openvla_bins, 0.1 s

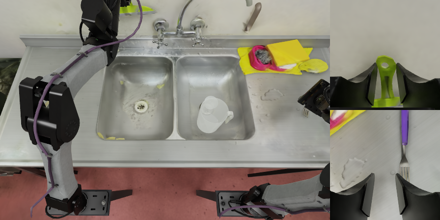R 547 -36 702, 37 -34 86, 80 58 -12, 39. L -148 -416 575, 8 -100 3, 99 8 -11, 36. Camera 870, 0 -38 -92

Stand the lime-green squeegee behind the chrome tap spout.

130 131 135 128 129 128 105 128 128 128 127 128 128 0
